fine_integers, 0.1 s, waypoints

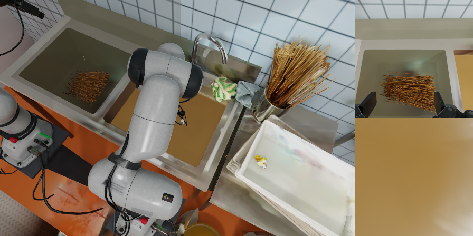R 456 -227 85, 3 -67 -74, 10 -74 67, 4. L 348 360 651, 48 -2 -88, -1 -100 2, 90. Camera -29 -447 1208, 39 21 -90, 47 -88 0
45644,-22684,8500,24031,1306,-22,398,34828,36040,65142,30261,-24,7711,8960

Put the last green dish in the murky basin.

46056,-21907,6008,23999,1166,303,2956,34826,36041,65145,30261,-24,7712,8960
